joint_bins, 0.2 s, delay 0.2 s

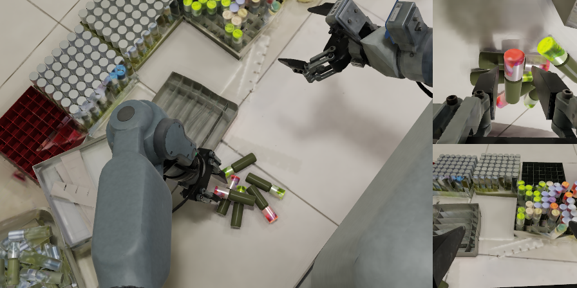R joints -115 72 28 122 12 -13 3, 293 -220 232, 80 10 -59, 14 -99 1, 101. L joints 35 -69 38 -71 -143 24 -74, 248 28 38, -38 -16 -91, 38 -93 1, 33. Camera 131 192 1108, 16 -21 -96, -79 -62 0

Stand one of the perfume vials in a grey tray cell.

128 128 128 128 128 128 128 255 125 129 134 129 124 126 131 0
